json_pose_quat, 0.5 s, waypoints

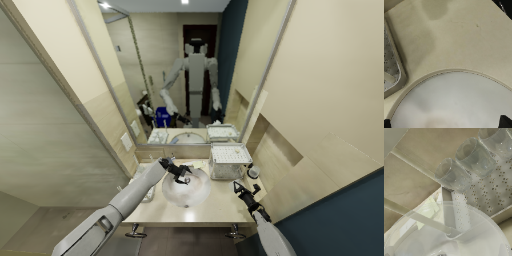R 503 -257 203, 93 20 -30, -8 -69 -72, 71. L 538 90 237, -16 -79 -60, -85 42 -32, 75. Base. Camera 153 61 983, 79 1 -61, 0 -100 0
{"right": {"position": [0.503, -0.257, 0.203], "rotation": [0.299, -0.765, 0.254, -0.511], "gripper": 0.071}, "left": {"position": [0.538, 0.090, 0.237], "rotation": [0.284, 0.413, -0.792, 0.348], "gripper": 0.075}, "base": [0.000, 0.000, 0.000]}

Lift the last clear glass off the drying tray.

{"right": {"position": [0.546, -0.274, 0.132], "rotation": [0.078, -0.831, 0.110, -0.539], "gripper": 0.057}, "left": {"position": [0.590, 0.245, 0.192], "rotation": [0.135, 0.421, -0.888, 0.130], "gripper": 0.076}}
